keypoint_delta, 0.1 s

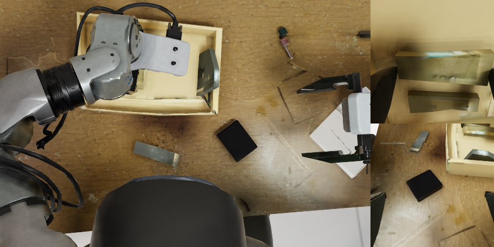R 186 717 59, -87 49 -5, -5 2 100, 82. L -63 816 159, 7 100 -1, -14 0 -99, 74. Camera 844, 2 100 8, 100 -2 0

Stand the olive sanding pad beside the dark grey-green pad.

R500500500 L486479506569487504559488483
